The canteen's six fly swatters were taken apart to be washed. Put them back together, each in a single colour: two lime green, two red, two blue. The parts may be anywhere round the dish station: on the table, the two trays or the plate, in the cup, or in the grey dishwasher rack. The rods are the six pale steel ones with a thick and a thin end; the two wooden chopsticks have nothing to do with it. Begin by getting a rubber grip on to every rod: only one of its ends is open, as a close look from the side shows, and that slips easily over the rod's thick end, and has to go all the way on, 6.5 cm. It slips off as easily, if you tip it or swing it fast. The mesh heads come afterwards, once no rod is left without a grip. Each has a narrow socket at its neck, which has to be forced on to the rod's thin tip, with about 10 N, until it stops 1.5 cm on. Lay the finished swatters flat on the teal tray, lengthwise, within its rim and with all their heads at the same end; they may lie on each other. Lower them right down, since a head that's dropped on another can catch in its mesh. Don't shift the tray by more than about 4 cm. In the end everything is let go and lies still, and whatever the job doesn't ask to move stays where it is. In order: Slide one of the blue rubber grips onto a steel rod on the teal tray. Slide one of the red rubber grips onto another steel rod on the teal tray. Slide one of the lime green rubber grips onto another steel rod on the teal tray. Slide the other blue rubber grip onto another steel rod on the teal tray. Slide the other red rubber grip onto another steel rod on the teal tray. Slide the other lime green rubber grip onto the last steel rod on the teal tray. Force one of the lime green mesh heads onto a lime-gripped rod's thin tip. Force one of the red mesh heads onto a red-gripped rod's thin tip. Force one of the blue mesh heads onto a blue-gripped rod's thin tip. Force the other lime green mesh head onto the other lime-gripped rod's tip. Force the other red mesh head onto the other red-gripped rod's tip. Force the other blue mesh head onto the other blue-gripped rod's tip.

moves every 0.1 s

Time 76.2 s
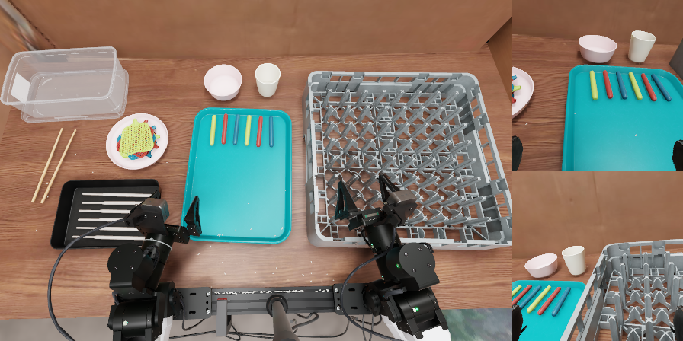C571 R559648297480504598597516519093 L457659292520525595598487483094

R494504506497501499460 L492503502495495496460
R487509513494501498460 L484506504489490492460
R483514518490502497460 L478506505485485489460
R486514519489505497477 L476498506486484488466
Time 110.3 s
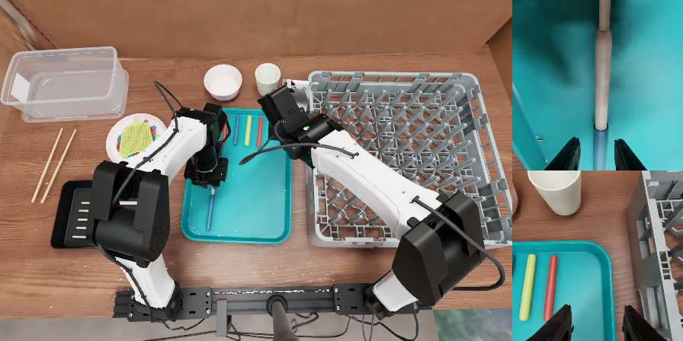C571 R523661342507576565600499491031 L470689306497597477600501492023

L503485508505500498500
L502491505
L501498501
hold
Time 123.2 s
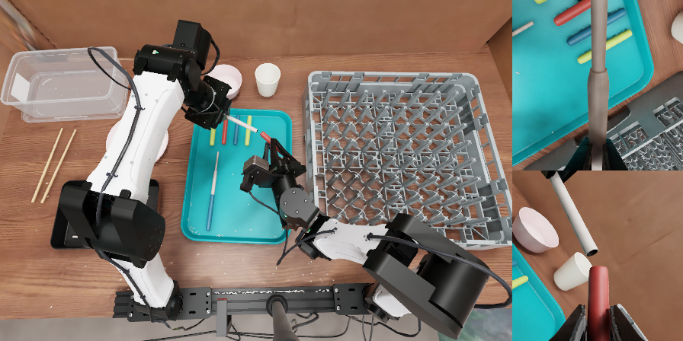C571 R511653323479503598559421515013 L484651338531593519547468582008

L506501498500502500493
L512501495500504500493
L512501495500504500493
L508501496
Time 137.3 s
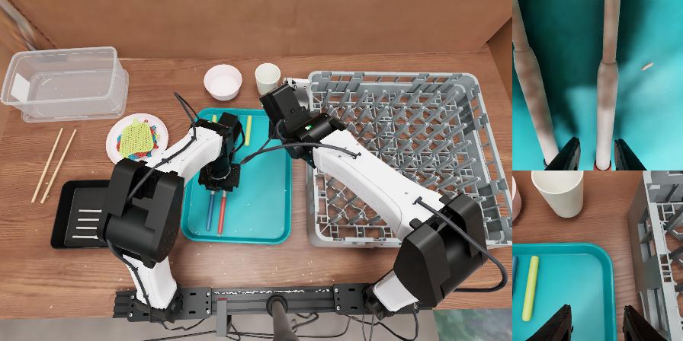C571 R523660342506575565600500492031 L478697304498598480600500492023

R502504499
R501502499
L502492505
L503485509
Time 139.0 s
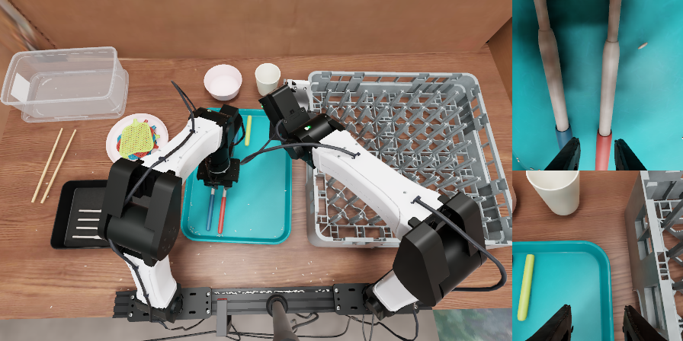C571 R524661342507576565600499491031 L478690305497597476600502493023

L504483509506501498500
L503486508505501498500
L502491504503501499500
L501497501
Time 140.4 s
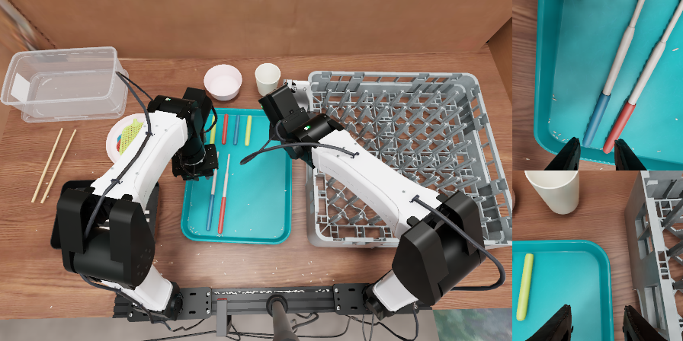C571 R524662342507576564600498491031 L465675307502599485598501522023

R487511506 L470503485496480499500
R482506508503499502500 L471506484496481499500
R478501511505499503500 L469507483496480498500
R480499510504500502500 L471506485497482498500
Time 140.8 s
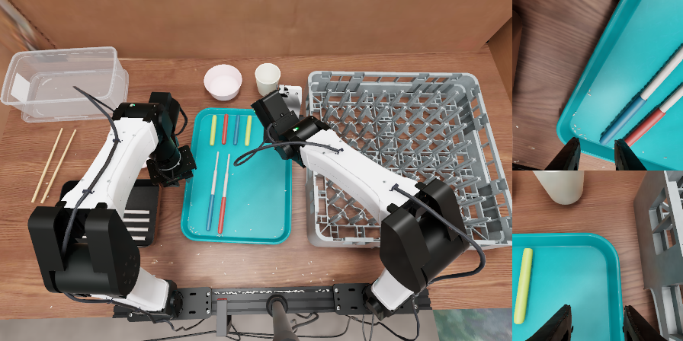C571 R520669343508577563600497491031 L453674303505599485591502542023

R479502509503500502500 L469506486498481498500
R477502511504500502500 L468507485498480498500
R479500510504500502500 L471508486497482498500
R479502510504500502500 L471507488498481498500
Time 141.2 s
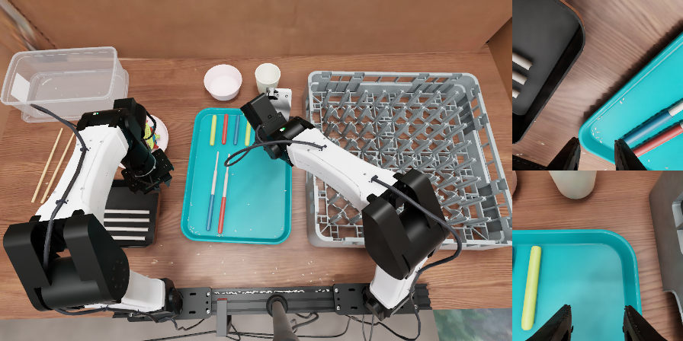C571 R516673345508578562600497491031 L442674300508599485581502559023

R478502511504500502500 L468508487498480498500
R479500511504500502500 L472507488498482498500
R478502510504500502500 L471507488499482498500
R477502511504500503500 L469507488499481498500
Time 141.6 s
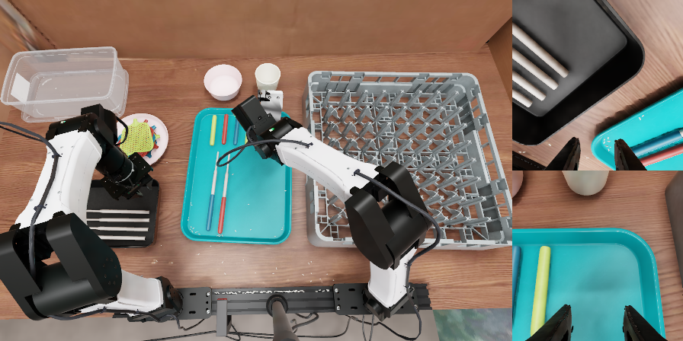C571 R511677347508578563600497491031 L430674298511599487568502573023

R479500511504500503500 L472507489499482498500
R478502510504500502500 L471508489499482498500
R476503511504500502500 L469508490500480498500
R478501510504500502500 L472508492500482498500
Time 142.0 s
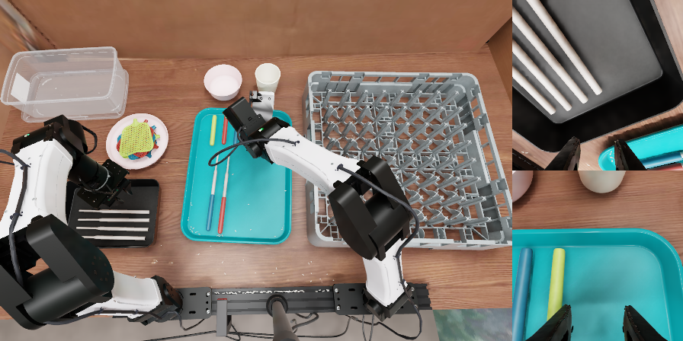C571 R506682349508577563600497491031 L419674294513599489552502585023

R477504510503500502500 L471512494500481498500
R476505512504500502500 L468515495500479497500
R480502510504500502500 L475515497499482497500
R483505510503500502500 L481525498499482497500
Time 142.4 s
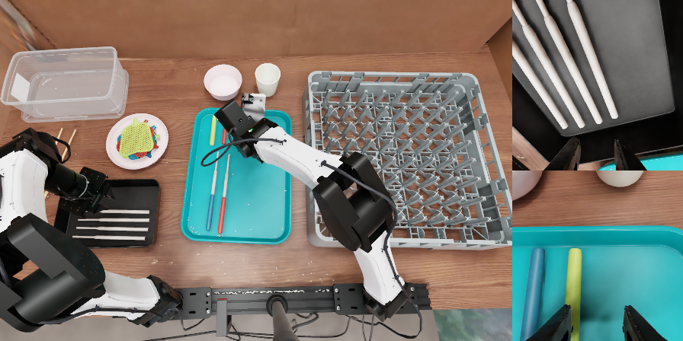C571 R501686351508577563600497491031 L409676292514599493535501594023

R484504513504500502500 L486531501500482497500
R484503514504500502500 L489534497498482496500
R488504512503500502500 L499536492496483494500
R490501511503500502500 L504535493496486494500
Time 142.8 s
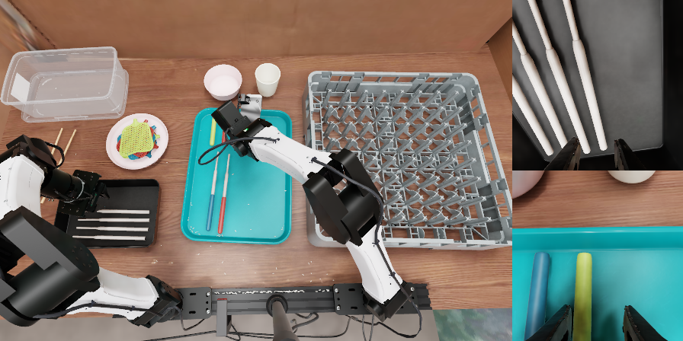C571 R499691353508577563600497491031 L403682293512599498521499598023

R491498510503500502500 L506532493496487494500
R492497510503500502500 L507529492497489494500
R493496510503500502500 L507527492497490494500
R493497510503500502500 L507525492497491494500
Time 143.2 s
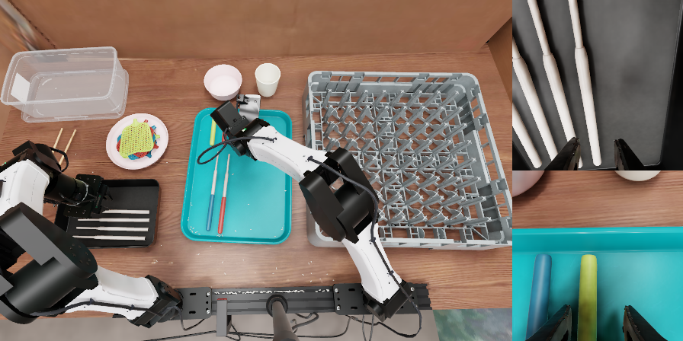C571 R498692354508577563600497491031 L403686293513599500512499599023

R494496510504499502500 L507525493497492494500
R494496510504499502500 L507525493496492494500
R495497508503499502500 L507525492496493494500
R497498506 L507522492497494494500
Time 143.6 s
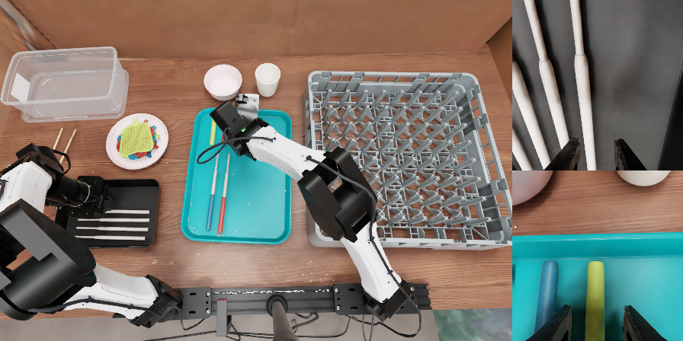C571 R497693356507576564600499491031 L403689293513599500507499600023

R497498505 L508518492497495494500
R497498505 L508516493497496495500
R497498504 L508516493497497495500
R497498504 L508516493497497495500
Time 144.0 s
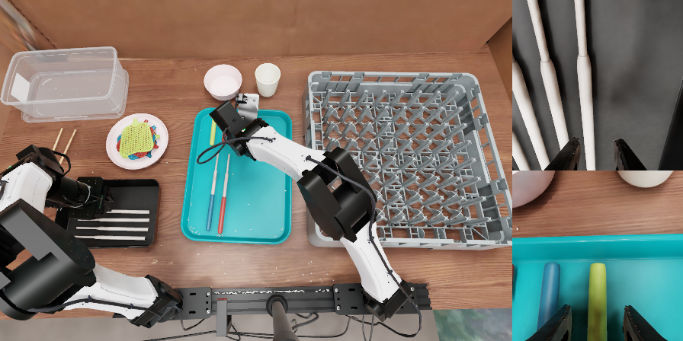C571 R497693356507576565600499491031 L403690293514599500506499600023

R498498504 L507516493497498495500
R498498503 L506513494497498495500
R498498503 L503507497499498497500
R499497503 L502503499
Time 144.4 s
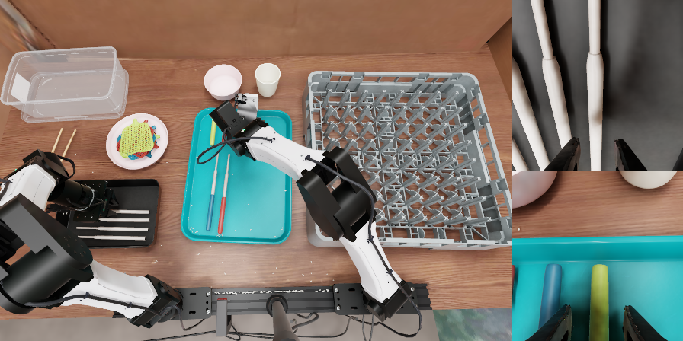C571 R496693356506576565600499492031 L405693291518598498504502600023

R499497502
R500498501
hold
hold
R502504500500501500500 L501506498
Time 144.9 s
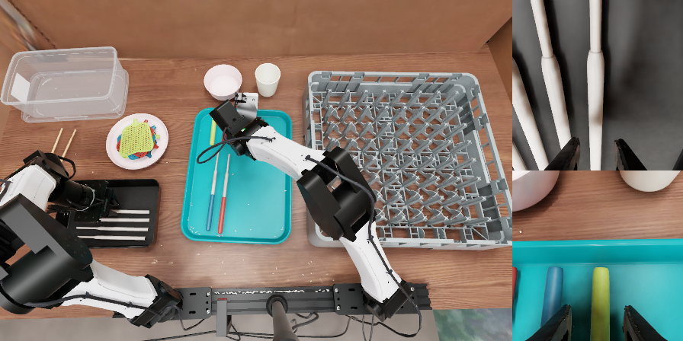C571 R496692357506575566600499492031 L405694291518598498503501600023

R503510498 L502511497
R503515497 L503514496
R505521495498501498500 L502514498
R507525492496501497500 L501513498
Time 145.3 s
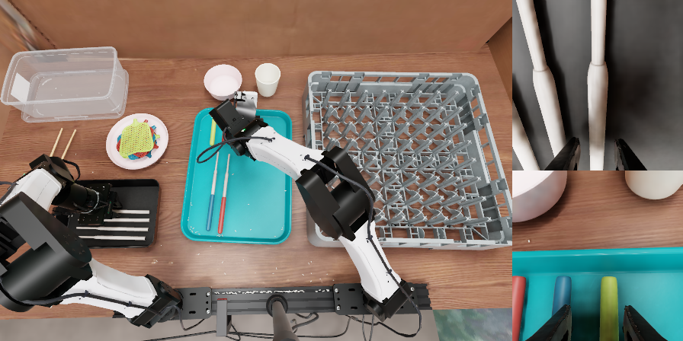C571 R495693358504574567600502492031 L405698291518598499503501600023

R508526492496501497500 L501511498
R507519493497501498500 L501506498
R507515492497501498500 L501505498
R507514491497501497500 L501505498
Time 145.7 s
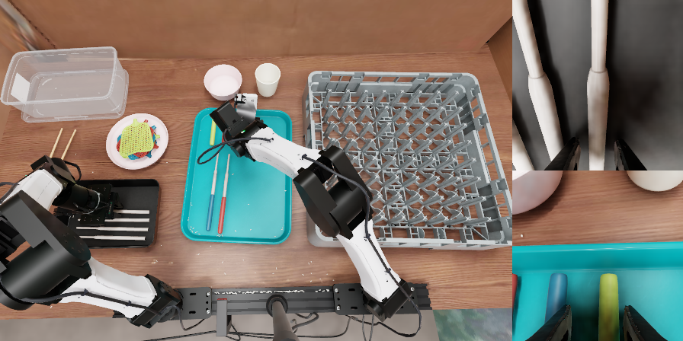C571 R495695359505574567600501492031 L405699291518598499503500600023

R507514491497501497500 L501505498
R507514492497501497500 L501505498
R507514492497501497500 L501505498
R506512492497501498487 L501505498498501500490
R505509494498501499487 L501505498498501500490
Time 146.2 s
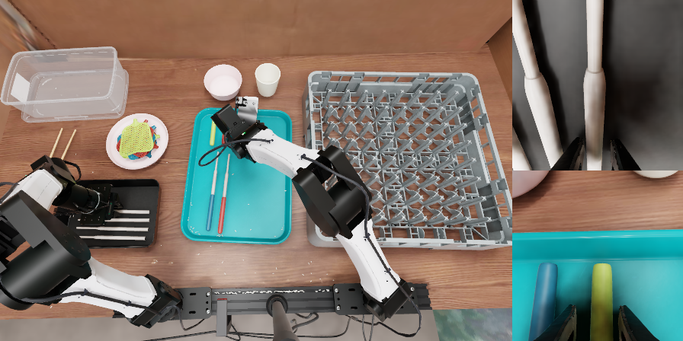C571 R496697357506575566600500491022 L405699291518598500503500600016

R503504497499501499476 L501505498498501500482
R503504497499501499481 L502505497498501500486
R503504497499500499488 L502505497498501500493
R503504497499500499488 L502505497498501500493
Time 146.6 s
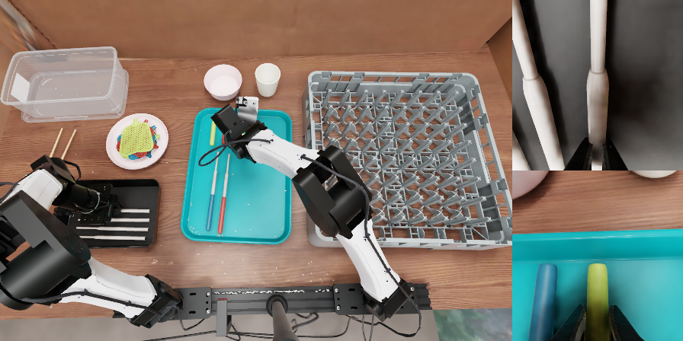C571 R496697357506575566600500491013 L405699291518598500503499600008

R499491502499500499488 L498493502498501500493
R495478508 L495480507
R496462505501499499490 L495465508
R495447504506497501490 L494452509502501503493
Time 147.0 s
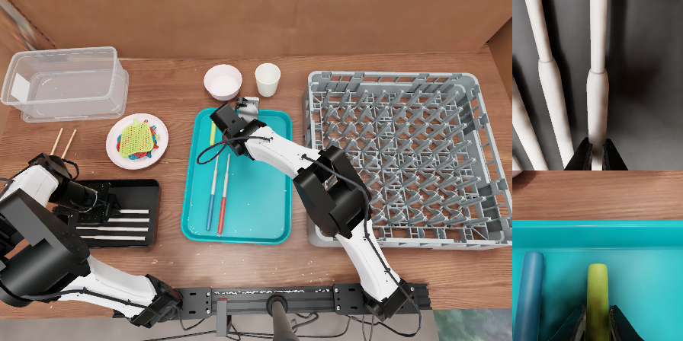C571 R498697355511578561599494491013 L406695290523597495503505600008

R497444500511495499490 L503452517505503504493
R499440495515492497490 L512452525508505505493
R500440493518490495490 L520454531510506505493
R499445489517489493490 L527459532510506504493
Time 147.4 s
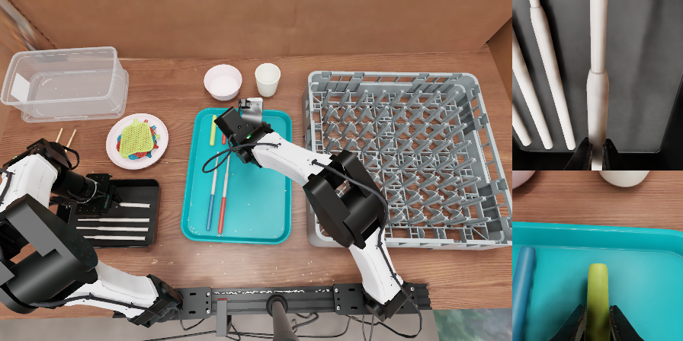C571 R502690351511573568599489495013 L411686294521598495508503600008

R499449487517488492490 L530461532510505502493
R500451488517488491490 L533463533510505501493
R498455494513491493490 L523468526509503501493
R498455494513492493490 L524467526510503501493
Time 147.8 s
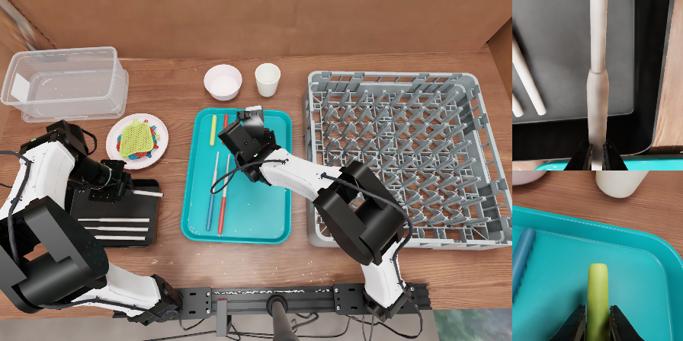C571 R505686346511565575598479504013 L420682301521598498514499599008

R497453492515491494490 L527466527510504501493
R499452487516490493490 L534463532511505501493
R496455492513491495490 L526466526510504501493
R497456492513492494490 L526466524510503500493
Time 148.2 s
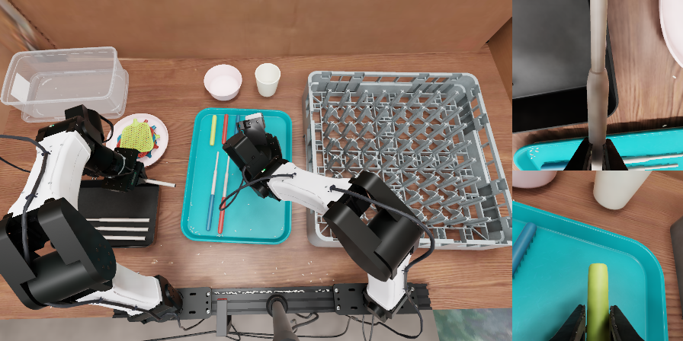C571 R507682341510557582595470509013 L429678307521598500519495598008

R498456491514491494490 L529465525510504500493
R500455486515490492490 L536461530511505499493
R497458491513492495490 L528465524509504499493
R497459491513492494490 L528466523509503499493
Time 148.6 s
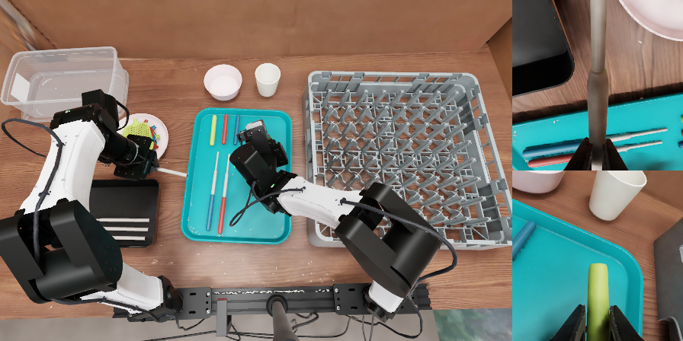C571 R509678337507548587591462514013 L438673314522597504524491597008

R498459489514491494490 L531467523509504499493
R500458485514490492490 L538465527509506499493
R498461490512492494490 L529471521507504498493
R497461491512492493490 L529473521507504498493
